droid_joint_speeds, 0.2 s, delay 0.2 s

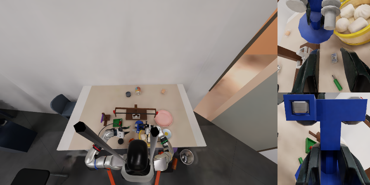R joints -36 -35 24 3 20 -28 54, 274 16 169, 10 99 0, 73 -8 67, 20. L joints -1 79 4 -28 -34 -13 -45, 234 96 170, 34 -86 -39, -79 -4 -61, 29. Camera -71 -6 1077, 63 2 -78, 3 -100 0

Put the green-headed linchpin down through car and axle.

[0.00, 0.00, 0.00, 0.00, 0.00, 0.00, 0.00, 1.00, -0.11, -0.10, -0.31, 0.24, -0.13, 0.38, 0.08, 0.64]
